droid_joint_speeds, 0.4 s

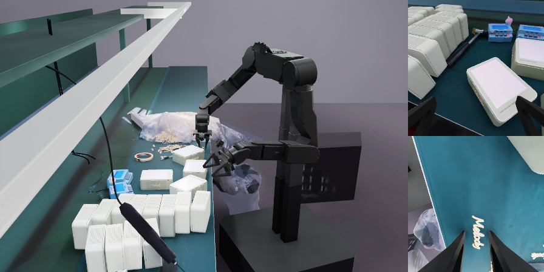R joints -14 50 45 -98 -37 30 72, 281 -278 12, 0 1 -100, 92 -39 0, 30. L joints -5 -6 1 104 4 1 -33, 435 241 120, 92 3 -40, 2 -100 -3, 99. Camera 984 1690 840, -32 -88 -34, -94 34 0

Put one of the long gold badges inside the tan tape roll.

[0.00, 0.02, -0.01, -0.02, -0.03, 0.00, 0.01, 0.72, 0.00, 0.00, 0.00, 0.00, 0.00, 0.00, 0.00, 0.01]
